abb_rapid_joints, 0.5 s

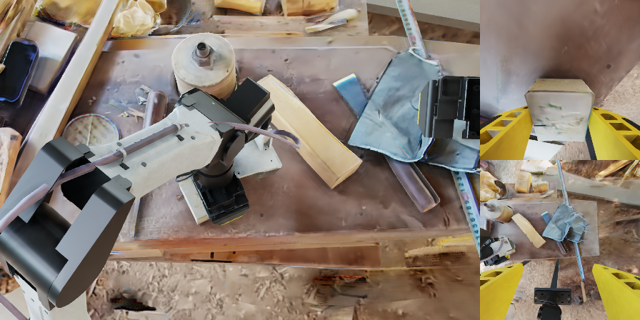R joints -12 76 97 -85 -6 -10, 270 -268 318, 46 2 -89, 1 -100 -1, 94. L joints -37 107 66 -50 1 26, 256 41 31, -1 1 -100, -89 -46 1, 66. Camera -32 -10 927, 35 2 -94, 5 -100 0
T_ROB_R: MoveAbsJ [-11.5,76.5,97.4,-84.6,-5.9,-10.3], vmax, fine, tool0;
T_ROB_R: g_MoveTo 94.0;
T_ROB_L: MoveAbsJ [-36.6,106.8,66.3,-50.3,0.7,26.1], vmax, fine, tool0;
T_ROB_L: g_MoveTo 66.4;

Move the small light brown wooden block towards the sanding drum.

T_ROB_L: MoveAbsJ [-36.5,106.3,66.2,-50.6,0.5,26.0], vmax, fine, tool0;
T_ROB_L: g_MoveTo 32.0;
